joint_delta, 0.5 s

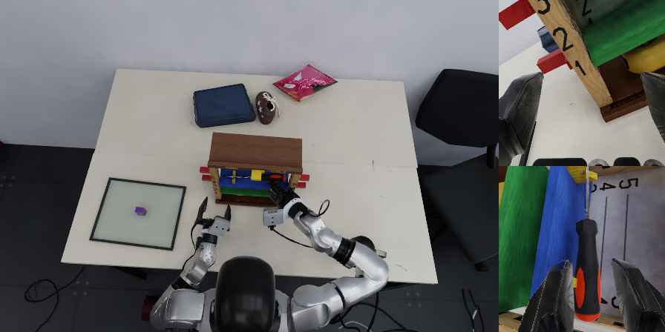R joints -60 -74 47 -38 1 26 18, 330 -60 190, 73 60 -34, 34 12 93, 31. L joints -4 28 -26 -28 6 21 23, 311 103 78, 99 -13 -3, -13 -88 -46, 73. Camera -18 10 1096, 42 -1 -91, 3 -100 2

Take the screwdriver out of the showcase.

R496502500501500500502499 L531677569478558469440501
